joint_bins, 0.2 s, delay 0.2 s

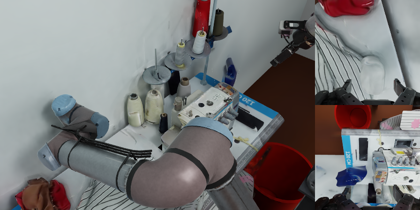R joints -72 -53 -113 -78 81 15, 369 -369 422, 47 -2 -88, -2 100 -3, 88. L joints -80 -130 -69 -76 80 121, 736 249 101, -8 -20 -98, 94 -35 -1, 88. Camera 86 574 1038, 49 -52 -70, -72 -69 0

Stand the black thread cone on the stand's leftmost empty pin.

128 128 128 128 128 128 255 124 125 130 116 101 128 219
